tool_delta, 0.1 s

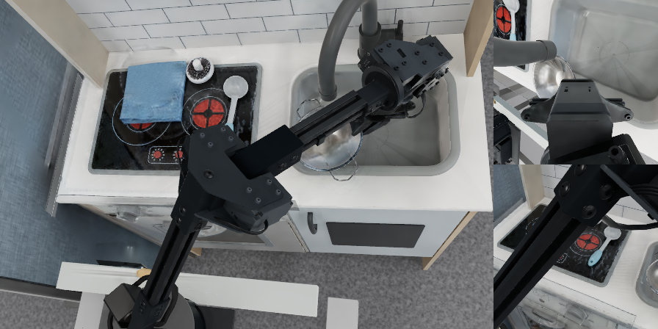R 20 632 280, -46 88 -7, 87 47 15, 6. Camera 757, -20 92 34, 98 21 0

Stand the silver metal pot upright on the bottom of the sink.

R541546523501497494494
